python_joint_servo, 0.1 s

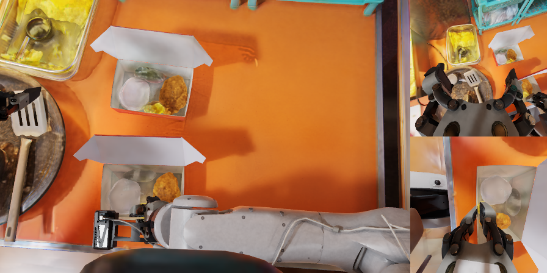R joints -30 -71 1 -110 -46 -1 65, 252 117 45, 10 48 -87, 99 4 14, 4. L joints 80 -52 -111 -125 36 -6 -75, 457 337 279, 78 -23 -58, -29 -96 -1, 121. Camera 193 -18 1021, 24 2 -97, 7 -100 0
right.servo_j([-0.518, -1.242, 0.012, -1.923, -0.804, -0.021, 1.133])
right.gripper.move(0.004)
left.servo_j([1.391, -0.905, -1.930, -2.186, 0.632, -0.101, -1.315])
left.gripper.move(0.121)

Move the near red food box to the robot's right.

right.servo_j([-0.514, -1.233, 0.020, -1.945, -0.797, -0.017, 1.146])
right.gripper.move(0.001)
